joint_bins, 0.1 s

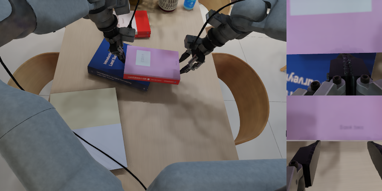R joints -126 -57 80 85 73 -26 -45, 528 -42 87, 4 43 -90, 99 -11 -1, 56. L joints -54 -53 102 -75 -53 12 66, 549 178 88, -3 -31 -95, -100 8 0, 0. Camera 11 199 718, 52 -12 -85, -6 -99 10

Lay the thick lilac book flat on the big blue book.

126 116 126 117 134 131 127 141 130 129 129 138 130 121 133 0
